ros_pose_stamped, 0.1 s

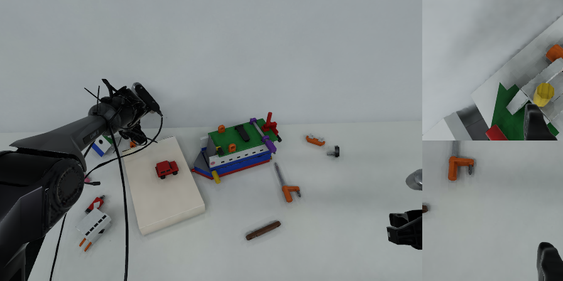R 234 -273 174, 61 4 -79, 8 -100 1, 18. L 568 290 87, 56 38 -74, -47 -58 -66, 26. Camera 37 36 585, 68 1 -73, -1 -100 -3
right_pose: {position: {x: 0.2342, y: -0.2725, z: 0.1739}, orientation: {x: -0.947, y: -0.037, z: -0.320, w: 0.009}}
right_gripper: {position: 0.0181}
left_pose: {position: {x: 0.5677, y: 0.2900, z: 0.0874}, orientation: {x: -0.866, y: 0.345, z: -0.205, w: 0.299}}
left_gripper: {position: 0.0265}

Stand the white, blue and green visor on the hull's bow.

right_pose: {position: {x: 0.2342, y: -0.2725, z: 0.1739}, orientation: {x: -0.946, y: -0.037, z: -0.320, w: 0.009}}
right_gripper: {position: 0.0169}
left_pose: {position: {x: 0.5772, y: 0.2949, z: 0.0784}, orientation: {x: -0.865, y: 0.346, z: -0.207, w: 0.299}}
left_gripper: {position: 0.0278}
